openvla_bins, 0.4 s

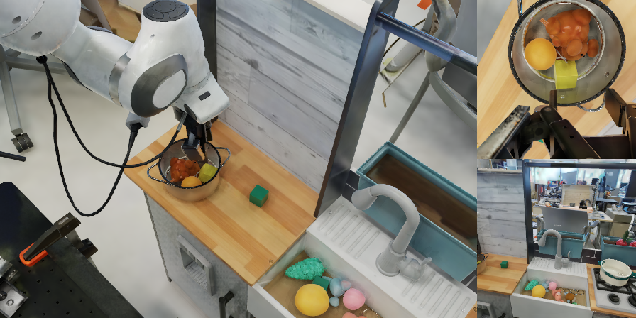R -69 -22 1027, 11 59 80, 13 -81 58, 53. Camera 1078, 0 -59 -81

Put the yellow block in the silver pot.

129 109 96 128 128 128 254
